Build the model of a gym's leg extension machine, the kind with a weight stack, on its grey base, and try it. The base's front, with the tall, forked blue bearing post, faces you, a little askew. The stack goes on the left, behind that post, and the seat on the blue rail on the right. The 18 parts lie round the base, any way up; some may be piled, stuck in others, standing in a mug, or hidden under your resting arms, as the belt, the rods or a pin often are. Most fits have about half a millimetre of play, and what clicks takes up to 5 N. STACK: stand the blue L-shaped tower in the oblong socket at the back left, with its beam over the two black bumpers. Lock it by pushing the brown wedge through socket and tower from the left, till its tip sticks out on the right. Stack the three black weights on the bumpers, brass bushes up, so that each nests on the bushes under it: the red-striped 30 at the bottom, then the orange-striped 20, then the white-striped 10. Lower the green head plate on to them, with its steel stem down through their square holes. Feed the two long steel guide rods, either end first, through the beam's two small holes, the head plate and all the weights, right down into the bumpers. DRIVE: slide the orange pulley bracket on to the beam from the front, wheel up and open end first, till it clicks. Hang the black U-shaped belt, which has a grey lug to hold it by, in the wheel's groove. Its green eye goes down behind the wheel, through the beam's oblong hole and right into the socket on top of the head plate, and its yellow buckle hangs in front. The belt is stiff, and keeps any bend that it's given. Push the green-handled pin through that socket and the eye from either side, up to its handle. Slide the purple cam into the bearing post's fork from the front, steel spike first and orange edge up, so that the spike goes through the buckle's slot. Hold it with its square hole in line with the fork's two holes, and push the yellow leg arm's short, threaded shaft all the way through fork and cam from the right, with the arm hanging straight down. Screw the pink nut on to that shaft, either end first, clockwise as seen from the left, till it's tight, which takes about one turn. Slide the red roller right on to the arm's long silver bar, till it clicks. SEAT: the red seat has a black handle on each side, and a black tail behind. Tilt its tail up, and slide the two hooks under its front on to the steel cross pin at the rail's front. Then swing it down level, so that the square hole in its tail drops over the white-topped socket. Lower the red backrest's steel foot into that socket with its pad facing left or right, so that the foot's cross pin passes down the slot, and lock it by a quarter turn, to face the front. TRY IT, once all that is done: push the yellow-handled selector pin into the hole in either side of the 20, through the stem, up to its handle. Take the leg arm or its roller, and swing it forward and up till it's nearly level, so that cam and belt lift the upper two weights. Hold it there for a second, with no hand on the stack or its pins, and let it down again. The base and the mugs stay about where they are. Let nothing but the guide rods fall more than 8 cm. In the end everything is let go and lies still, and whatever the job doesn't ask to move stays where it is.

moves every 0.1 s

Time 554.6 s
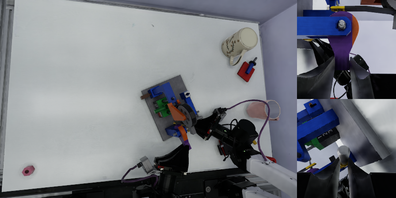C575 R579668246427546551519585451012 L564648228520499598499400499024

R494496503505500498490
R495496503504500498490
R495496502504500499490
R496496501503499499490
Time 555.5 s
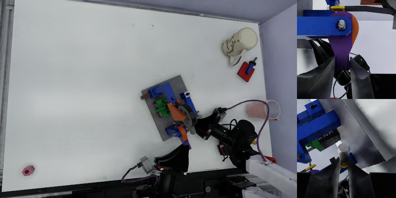C575 R578668247428546553519585452012 L564648228520499598499400499024

R497496501503498500490
R497496501503498500490
R497496500503498500490
R497496500503498500490
R499496501503499499490
R501496502504501497490
R501496502504501497490
R501496501504501497490
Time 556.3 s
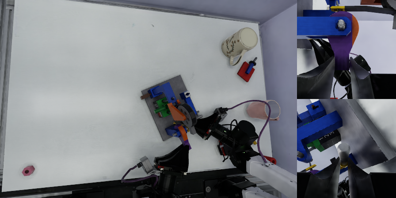C575 R578667247430546554521586454012 L564648228520499598499400499024

R499496500502500498490
R497496499502499498490
R497496498502498499490
R497497496502497499490
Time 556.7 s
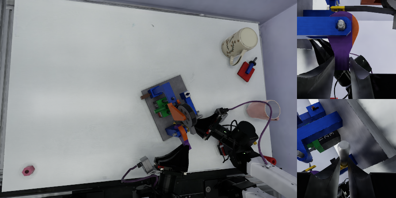C575 R578667247431547555522586454012 L564648228520499598499400499024

R495498496502497500490
R494499496502497500490
R492498495502496500490
R492497494502496500490
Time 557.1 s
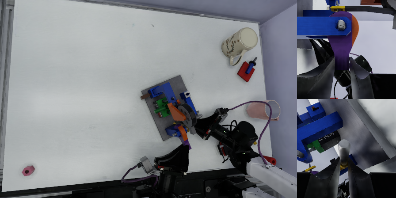C575 R578668248432547556522586454012 L564648228520499598499400499024

R492497494502496501490
R492497494502496501490
R493496494501495501490
R493496494501495501490
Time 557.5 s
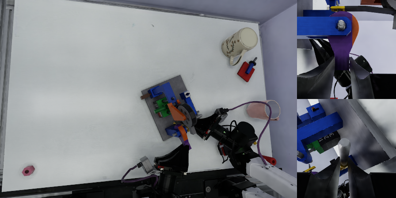C575 R578668248433547557522586454012 L564648228520499598499400499024

R493496493501495501490
R493496493501495501490
R493496494501495501490
R493497493501495501490
R493496493501495501490
R493497493501495501490
R493497493501495501490
R493496493501495502490
R493497493501495502490
R497498497500498501520 L500500501500500500520
R502501501500501500520 L500501501500500500520
R502501501500501500518 L500500501500500500519
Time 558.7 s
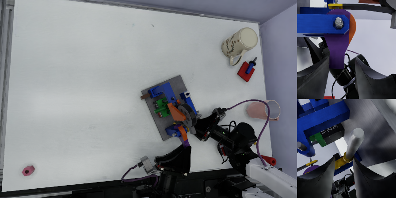C575 R574664246427543553521588458030 L564646227522498598496400499042

R512510507497507496500 L498504501500498503500
R517517509495509494500 L497507502499498505500
R518519509494510494500 L497507502499497505500
R522517505494510493500 L495507496499497505500
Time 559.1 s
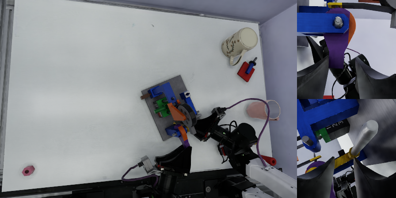C575 R574662245425540552520590460031 L565647227522498597496400499043

R526514502494510493500 L494505489500498504500
R530511497494510493500 L494503482500498503500
R531511490493508493500 L494503477
R528517487491507493500 L493503478500498502500
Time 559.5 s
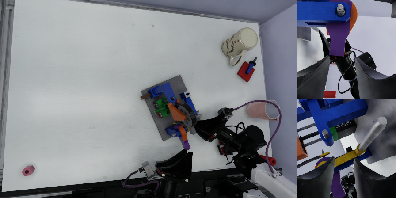C575 R578657246427537557518591464031 L566647221523499597497400500043

R524521487489506493500 L492503481500497502500
R520525488489506493500 L491503486500496502500
R519527489488506493500 L492503489500496503500
R517527491489506493500 L492503493500497503500
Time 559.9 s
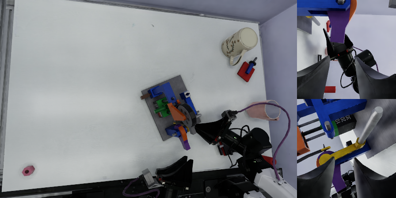C575 R581656243426538556518591463031 L566647216523499597496400500043

R516526494490506493500 L493503494500497503500
R514526496490506493500 L494503494500497503500
R514526497491507493500 L495503492500498503500
R514525498491507493500 L495503491500498503500
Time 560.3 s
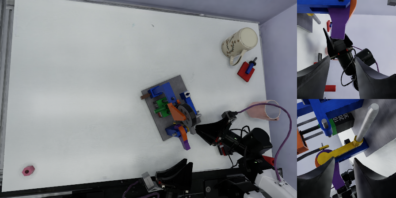C575 R581657242426539555519590462031 L565647214522499597496400500043

R514525499491507493500 L495503494500498503500
R513523500492507494500 L495502497500498503500
R510518500494506495500 L495502500501498503500
R506514500495504496500 L496502500501498503500
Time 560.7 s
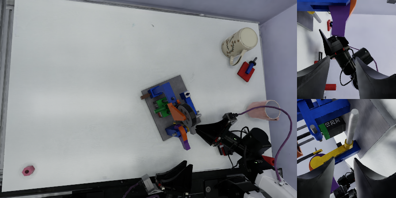C575 R584661242431545556521588456031 L565647212522499597497400500043

R503509500497502498500 L496502500501498502500
R502504501 L496504500500498503500
L497505500500499503500
R500497501 L498505500500499503500
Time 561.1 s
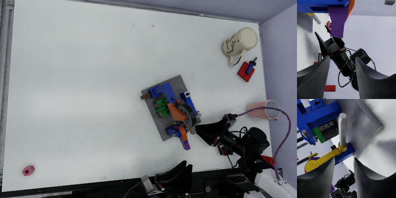C575 R585663242433548556522586454031 L565647212521499598497400499043

R499496501 L499504500
R499497501 L499504500
R499497501 L499503500
R499497501 L500503500
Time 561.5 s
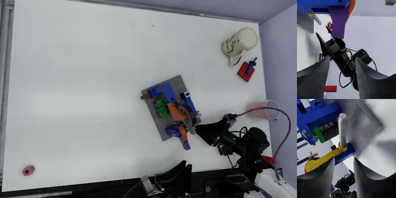C575 R585663242433548556522586454031 L564647212520499598498400499043

R499497501 L500502500
R499497501
R499497501
R499497501
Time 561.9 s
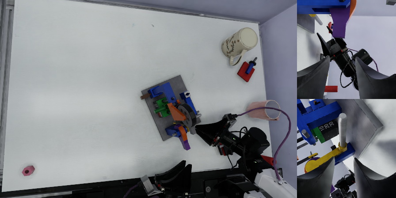C575 R585663242433548556522586454031 L564648212520499598499400499043

R499497501
R499499500500500500540 L506493505501502503500
R500501500500500500540 L513486509502503506500
R500501500500500500537 L520475515503505510500
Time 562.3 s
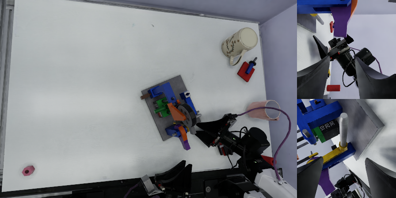C575 R585663242432547556522586454071 L565648213522500598503400499043

R500501500500500500509 L527461519504507512500
R500501500499500500506 L528456521505507512500
L526455519506509514500
L524459519507510517500
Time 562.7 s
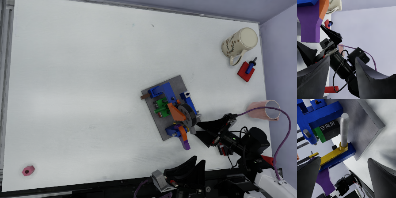C575 R585663242432547556522586454078 L572637219527499596512401495043

L522460519507510519500
R499500501501499497500 L517454520507510518500
R498498502502497495500 L513451520508511518500
R497497503503496492500 L509453519508511517500
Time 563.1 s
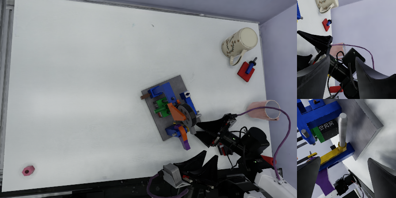C575 R585664242432548556524586454078 L575625225534499594526404489043

R497493506505494489500 L502454521508510518500
R497489508508493486500 L497455522509509518500
R498490507508493485500 L493458521509509517500
R499491505508493484500 L485459523509508517500
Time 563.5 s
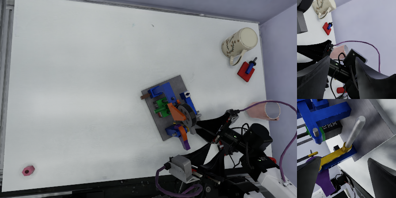C575 R583660244433550555535586463078 L573615232540499592541411482043

R500493502507492483500 L480462523510507517500
R500493501506492483500 L477464523510506517500
R501490500506492482500 L473467523510505516500
R502490498506491482500 L470471522510505515500
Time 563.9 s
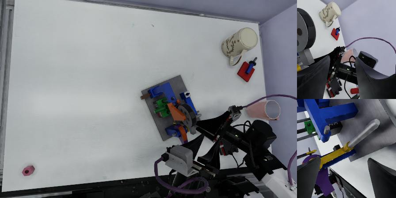C575 R583657245436555553549583472078 L564608239543502590555420475043

R502490496506491483500 L467474522510504515500
R503489495506491483500 L464477521511503515500
R504489493506491483500 L462482519510503515500
R504488492506491483500 L462487517510503515500
